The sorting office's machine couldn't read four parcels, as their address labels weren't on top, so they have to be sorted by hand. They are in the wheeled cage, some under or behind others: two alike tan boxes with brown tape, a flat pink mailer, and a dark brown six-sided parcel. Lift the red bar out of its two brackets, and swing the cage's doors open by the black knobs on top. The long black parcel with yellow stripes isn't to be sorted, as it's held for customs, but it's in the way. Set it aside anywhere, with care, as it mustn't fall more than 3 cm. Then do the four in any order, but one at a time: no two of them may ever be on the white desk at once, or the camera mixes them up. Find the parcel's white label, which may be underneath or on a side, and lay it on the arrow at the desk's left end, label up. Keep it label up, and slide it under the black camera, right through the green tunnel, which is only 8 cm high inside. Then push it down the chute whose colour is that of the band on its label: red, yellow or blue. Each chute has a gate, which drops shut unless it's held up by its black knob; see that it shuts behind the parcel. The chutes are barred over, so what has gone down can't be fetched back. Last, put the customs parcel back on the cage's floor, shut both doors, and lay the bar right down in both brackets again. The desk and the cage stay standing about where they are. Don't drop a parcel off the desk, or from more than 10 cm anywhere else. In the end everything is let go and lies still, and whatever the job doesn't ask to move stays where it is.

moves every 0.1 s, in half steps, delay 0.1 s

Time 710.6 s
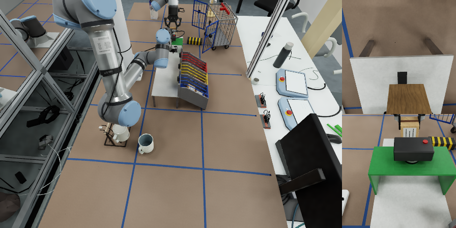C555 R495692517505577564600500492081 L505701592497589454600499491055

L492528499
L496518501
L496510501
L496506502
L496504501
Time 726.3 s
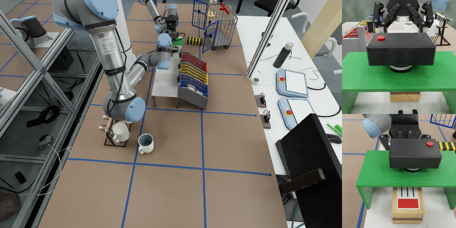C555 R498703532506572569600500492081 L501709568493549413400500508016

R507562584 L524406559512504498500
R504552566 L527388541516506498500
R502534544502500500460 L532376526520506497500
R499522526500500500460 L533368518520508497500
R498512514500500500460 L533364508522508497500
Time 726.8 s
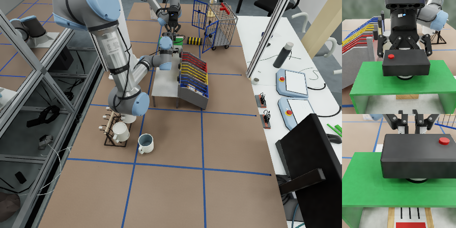C555 R499711542506571570600500492081 L505694575491556417401501511016

R497506506 L536364499522510497500
R499502504500500500460 L540368479524512497500
R498500502500500500460 L544376462524514497500
R497494494500500500460 L546394438524516497500
R496488486500500500460 L550412417522518495500
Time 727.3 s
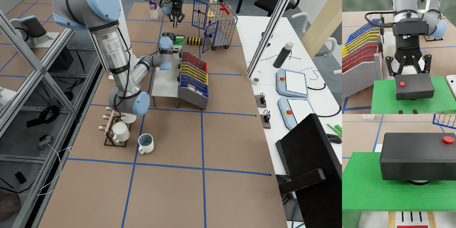C555 R499711543506571570600500492055 L512676573487566426401500517016

R493486459500508500490 L550436399520520495500
R489484433500516500490 L548454385518520496500
R490486405500542500490 L545474377516518496500
R491488386500564500490 L542488372516518496500
R500490391500594500490 L536504368514516496511
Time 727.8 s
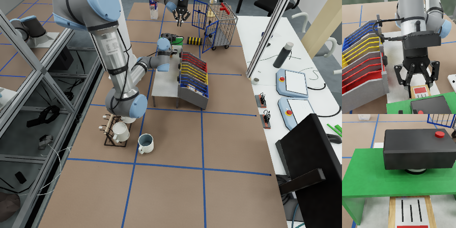C555 R497710535513571569598500482055 L519668557482573434404501527016

R512490402500618500490 L527516365512514498511
R519490413500636500490 L519530366508512499522
R524488418502646498490 L511542367506508499522
R524486422502650498490 L504554370504506499520
R525486424501650496490 L498562371502504500518
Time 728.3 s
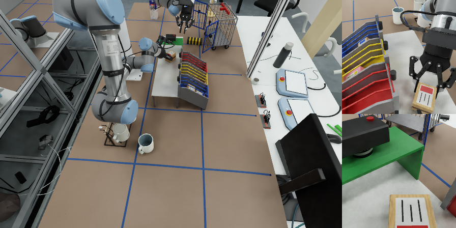C555 R500710522552572546566500425055 L523672537479576439406500533036

R520484433501638496490 L494566378502502500510
R517484441501624494490 L491566382500502500507
R514488452501598494490 L492556402
R511494462501578496490 L492544420
R507504473499552496490 L495530446
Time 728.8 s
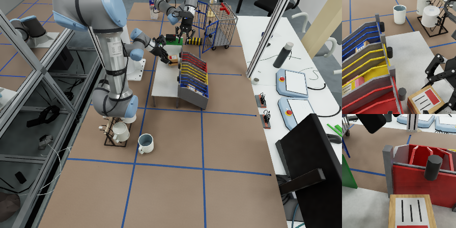C555 R503709513570571504506500400055 L522682520478577439406500534045

R504514483500532498490 L496518468
R503514490500518498490 L498508482
R501512494500508500490 L499504490
R502506498 L499500494
R502504498
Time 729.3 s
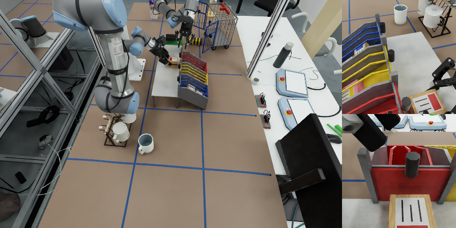C555 R503710511570571494492500400055 L521684516478576439406500534045

hold
hold
hold
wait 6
R498500500500500500526 L497510492
R498498500500500500526 L492520483
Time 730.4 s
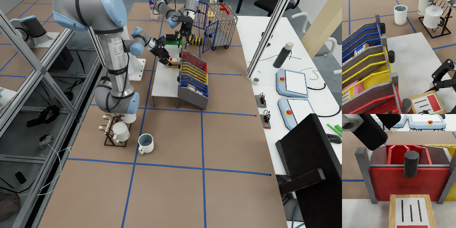C555 R503711510570571494492500400055 L521684516478576439406500534045

R498498500500500500526 L488536469
R498498500500500500526 L483548458
R488500502500500500522 L484548456
R478502503500500500506 L485544460
R460506505 L490532471500500500460
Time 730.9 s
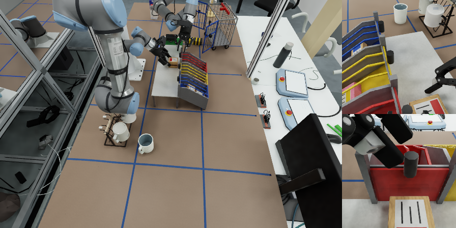C555 R503711510570571494492500400081 L519690511478576439406500534045

R446508505 L494520483500500500460
R446508505 L497510490500500500460
R452508504 L498504496
R466506504500500500460 L500502498500500500467
R480504503500500500460 L500500498500500500482
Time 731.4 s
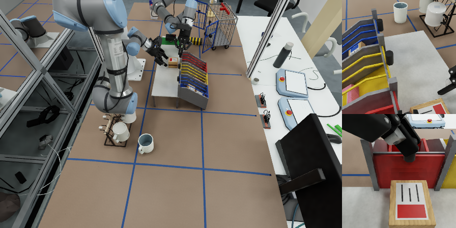C555 R496712511570571494492500400081 L519692509478576439406500534018

R488502502500500500460 L500488500500500500482
R494500501 L500474502500500500482
R496500501500500500460 L500452502
R498500500500500500464 L500432502
R510502499500500500476 L500422502
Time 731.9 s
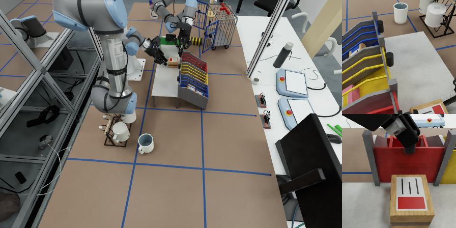C555 R494712511570571494492500400041 L519689509478577439406500534018

R520504497500500500476 L500416502
R542504497499500494488 L500424502
R562506494498500488500 L500432502
R582504494497500480500 L500452502
R598502492497500474500 L500468502
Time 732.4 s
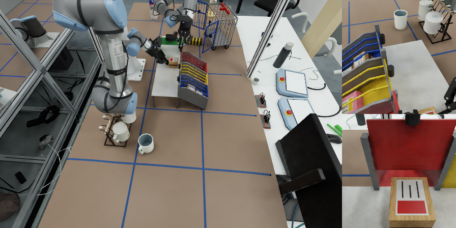C555 R499712511572569494492500400016 L519678509478576439406500534018

R604500491496500472500 L500482502
R606498491498500470500 L500490502
R592498492499500474500 L500494502
R576498492499500478500 L500496502
R552498495498500486500 L500496502
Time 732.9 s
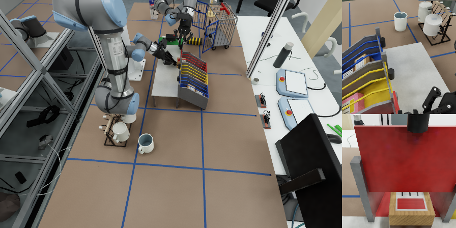C555 R513712510581558493492500400016 L519676509478576439406500534018

R532498498499500490500 L500496502
R518498500 L500496502
R510498501
R506498499
R506498499
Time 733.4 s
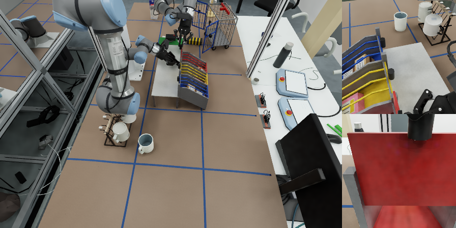C555 R517712509584555493492500400016 L519676509478576439406500534018

R504500499
hold
hold
hold
hold
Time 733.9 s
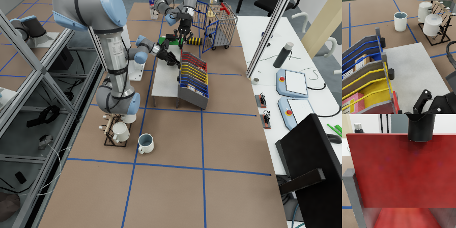C555 R517712509584554493492500400016 L519676509478576439406500534018

hold
R484494502501500506500 L500510502
R472488504502500512500 L500522502
R438466506503500526535 L500544502
R406444508503500540535 L500566502
R396428509504500546540 L500580502
R394416507504500546540 L500586502
R412426505503500538540 L500576502
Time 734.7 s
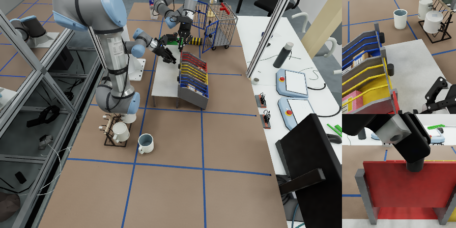C555 R507705511574567494492500400045 L519683509478576439406500534018

R432438503502500530540 L500566502
R454458502503500520532 L500546502500500500527
R472474502502500512531 L500530502500500500527
R484486500501500508518 L500518502500500500527
R490494501 L500510502502500500527
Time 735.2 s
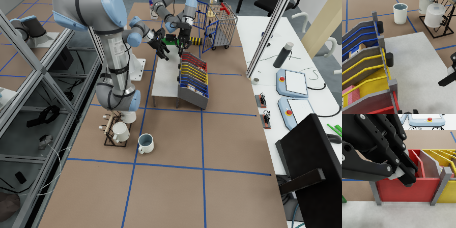C555 R499698511565576495492500400087 L519691509478576439406500534024

R494498501 L503494510502498500521
L504478516502498500506
L511436535
L517396552
L522380596500484500500
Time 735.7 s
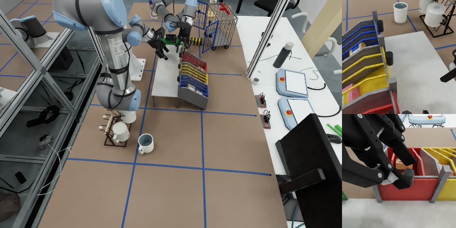C555 R498698511564577495492500400088 L519687511478577440406500533045

L523376634500468500500
L523400677500444500500
L520424707500424500500
L519444727500410498500
L517456740498402498500
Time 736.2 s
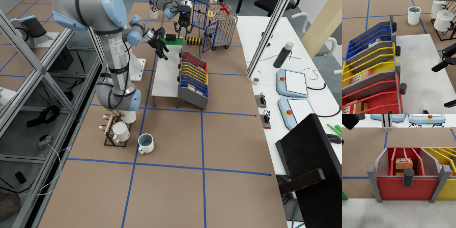C555 R498698511564577495492500400088 L522673535494577437400500509045

L517466746498398498500
L520476750496398499500
L522496747496398497506
L523516743493400495506
L527542730491406491522
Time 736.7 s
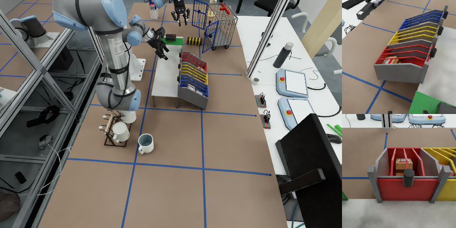C555 R498697511564577495492500400088 L526671572528577442410501457045

L530564722488410487522
L535590707488416483527
L537608697488422481526
L540620690487424479525
L542632686487426479521
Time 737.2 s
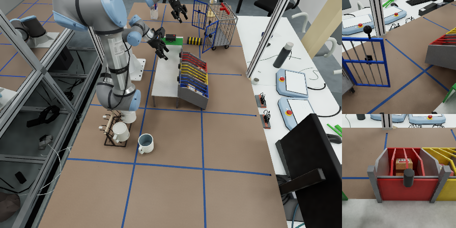C555 R498698511564577495492500400088 L531684603557570457438503422074

L542636684485428478513
L542640684485430478511
L533646665487436479500
L525650648490444483500
L510656612492458487500
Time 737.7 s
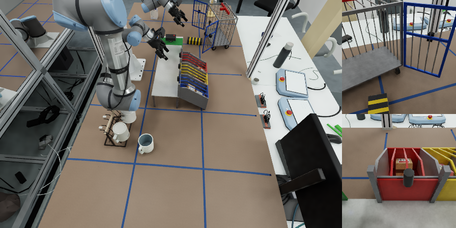C555 R498698511564577495492500400088 L537706630576561477470502405087

L498662581495472491500
L490654552495482495500
L483646526498490496500
L486616514
L487590506
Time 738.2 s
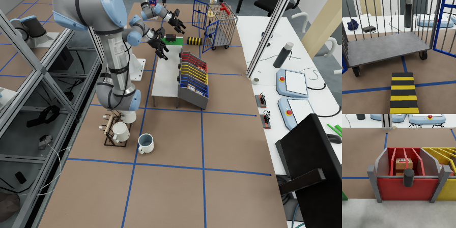C555 R498698511564577495492500400088 L537729640580558486482501402087

L492556501
L496532499
L498516498
L500508498
L500502498
